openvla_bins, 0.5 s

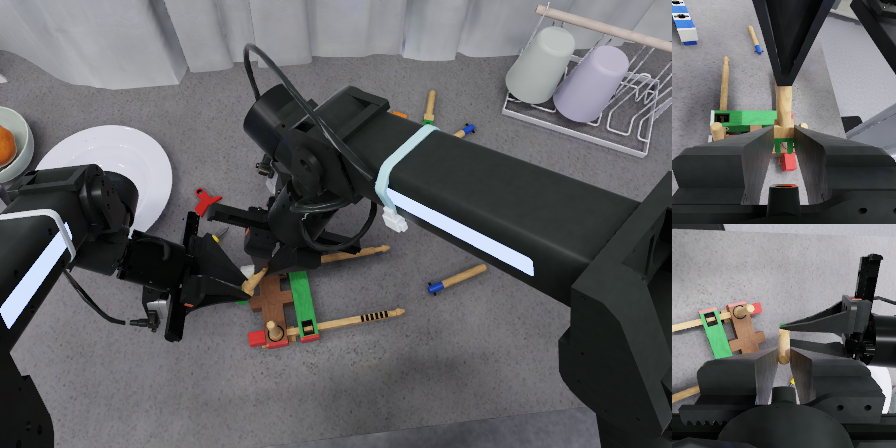R -85 52 590, -45 57 68, -89 -24 -39, 11. L -116 80 627, 80 34 50, 5 78 -62, 17. Camera 756, 1 -38 -92

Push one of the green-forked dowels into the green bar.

128 128 128 128 128 128 0 128 128 128 128 128 128 95
